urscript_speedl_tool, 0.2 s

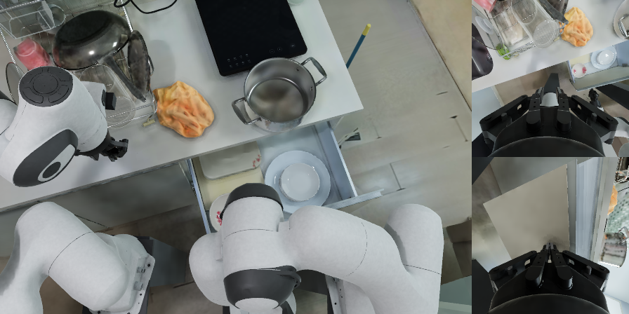R 25 1251 90, -5 53 85, 0 -85 53, 1. L -291 811 254, -8 100 0, 100 8 -4, 30. Camera 1126, 0 96 29, 100 0 0

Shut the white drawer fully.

speedl(in_tool([0.039, 0.092, 0.142, 0.01, 0.01, 0.00]), a=5) # right
rq_move(255) # right
speedl(in_tool([0.000, 0.000, 0.000, 0.00, 0.00, 0.00]), a=5) # left
rq_move(164) # left
